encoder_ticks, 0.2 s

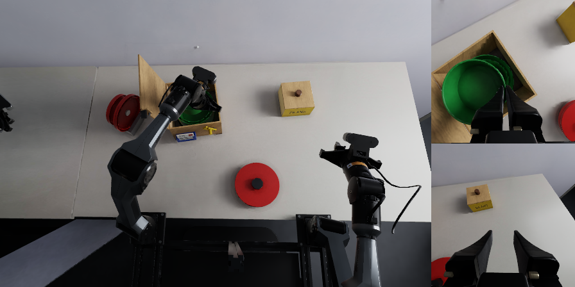R joints -12 47 -34 0 36 0, 240 -351 236, 70 -15 -70, -21 -98 0, 36. L joints -27 115 -99 3 58 -3, 424 94 185, 34 -12 -93, -43 -90 -4, 4. Camera -1 1 1031, 30 5 -95, 1 -100 -5
1911,2588,1660,2048,2463,2053,36,1741,3354,924,2083,2703,2009,4

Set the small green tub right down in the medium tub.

1925,2570,1647,2025,2453,2076,37,1743,3354,939,2090,2675,2012,0
